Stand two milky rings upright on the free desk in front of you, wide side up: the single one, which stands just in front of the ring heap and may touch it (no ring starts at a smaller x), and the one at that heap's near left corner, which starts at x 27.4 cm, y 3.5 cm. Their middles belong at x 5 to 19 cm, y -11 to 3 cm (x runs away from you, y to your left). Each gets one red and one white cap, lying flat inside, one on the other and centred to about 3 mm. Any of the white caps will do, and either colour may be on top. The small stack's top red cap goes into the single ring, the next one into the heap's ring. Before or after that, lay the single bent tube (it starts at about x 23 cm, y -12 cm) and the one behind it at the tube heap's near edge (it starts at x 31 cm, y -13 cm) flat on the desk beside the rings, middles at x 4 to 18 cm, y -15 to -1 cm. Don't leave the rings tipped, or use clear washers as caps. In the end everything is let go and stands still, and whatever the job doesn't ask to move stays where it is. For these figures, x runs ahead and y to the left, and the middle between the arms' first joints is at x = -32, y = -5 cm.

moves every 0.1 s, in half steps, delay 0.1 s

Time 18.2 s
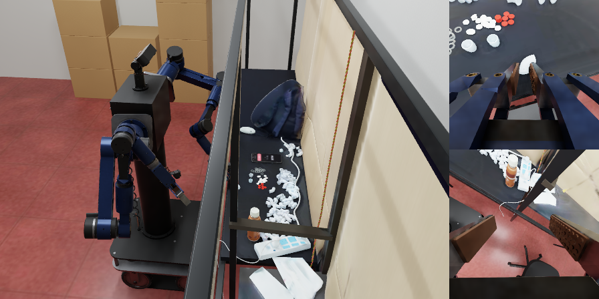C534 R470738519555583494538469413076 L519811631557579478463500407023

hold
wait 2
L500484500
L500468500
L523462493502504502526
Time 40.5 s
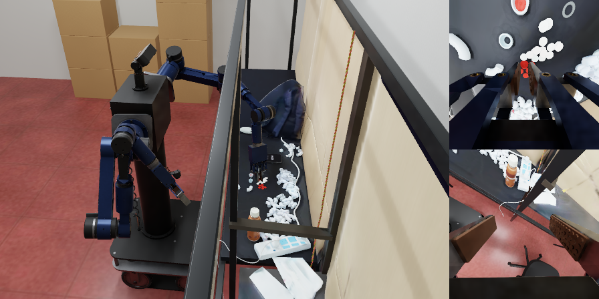C534 R470738519555583494538469413076 L544805635508598481592500540012

L456500525
L481512512
L490514503
L492512499
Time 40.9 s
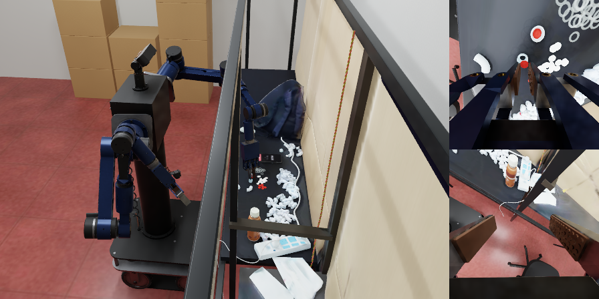C534 R470738519555583494538469413076 L538806638509598481592499540012

L496508496
hold
hold
hold
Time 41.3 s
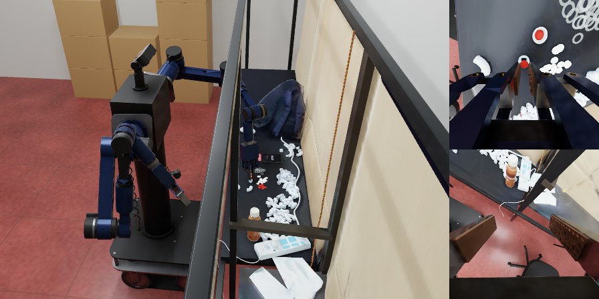C534 R470738519555583494538469413076 L538807638509598481592499540012

hold
L500504500
L500506500
L500508498
L500510498
L500506500
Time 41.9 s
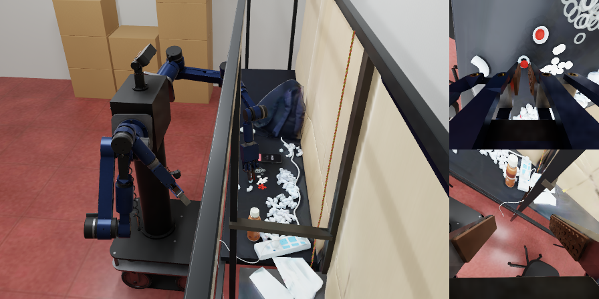C534 R470738519555583494538469413076 L538809638509598481592499540012

hold
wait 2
L498500498500500500508
L500500500500500500508
L500500500500500500506
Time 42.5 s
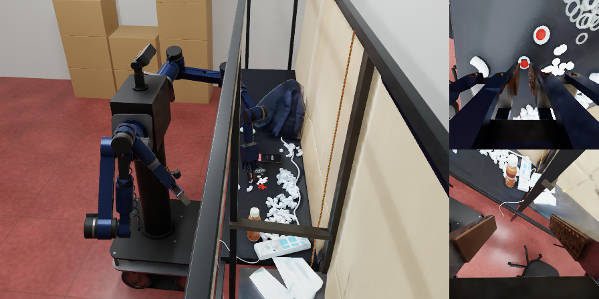C534 R470738519555583494538469413076 L538809638509598481592499540018

hold
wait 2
L502490500
L504480500500504500500
L522484500502530500500
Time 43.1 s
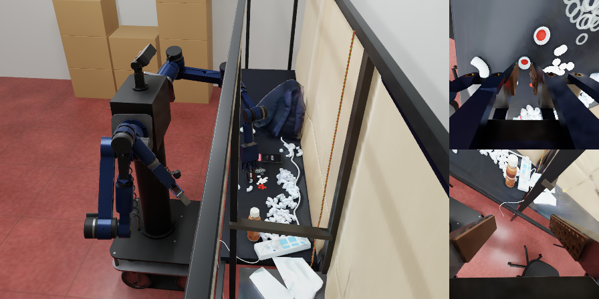C534 R470738519555583494538469413076 L537808637508598481592500539018

L540490498502552502500
L548496497502556502500
L546498495500560502500
L528508497500538502500
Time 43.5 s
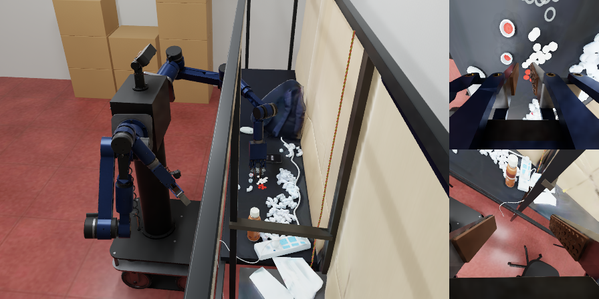C534 R470738519555583494538469413076 L548805637499598481600499495018

L510518497500512500500
L497518494
L495514494
L496508496
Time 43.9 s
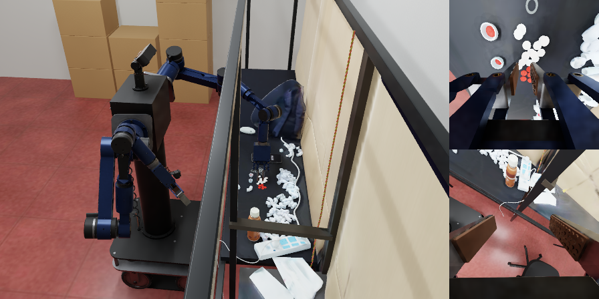C534 R470738519555583494538469413076 L549808636498598481599500490018

hold
hold
hold
L498508500
L498514498
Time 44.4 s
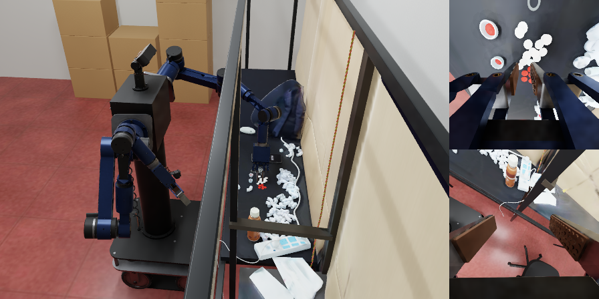C534 R470738519555583494538469413076 L548809636498598481599500490018

L498514498
L498512498
L498506498
hold
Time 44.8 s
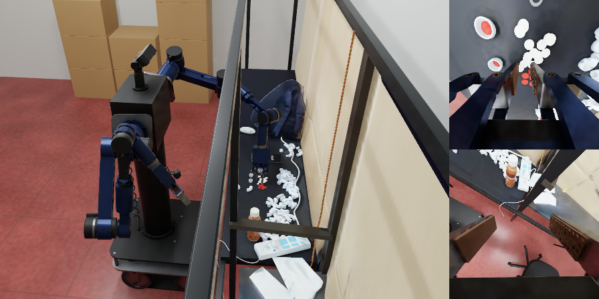C534 R470738519555583494538469413076 L548812636498598481599500490018

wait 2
L500500500500500500493
L500500500500500500493
L500500500500500500495
hold
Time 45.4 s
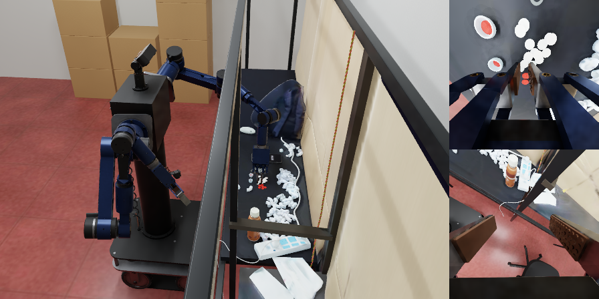C534 R470738519555583494538469413076 L548812636498598481599500490012

hold
hold
L500486500
L498470500
L475464507
